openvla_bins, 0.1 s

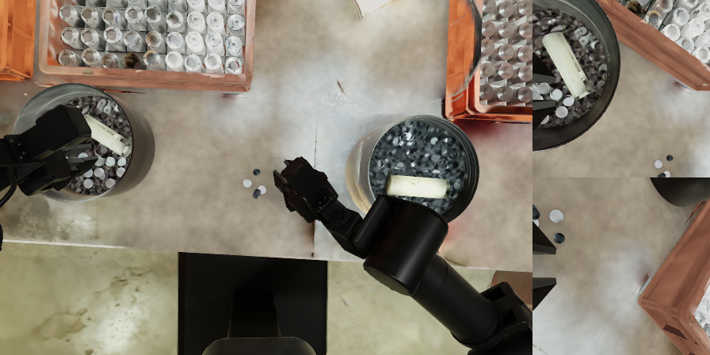R 40 -10 776, -45 -46 76, 73 -68 2, 23. L -309 -37 645, 22 -16 96, 47 88 4, 17. Camera 867, 4 2 -100

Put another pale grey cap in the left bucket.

122 128 135 125 131 120 52 120 126 136 128 125 126 29
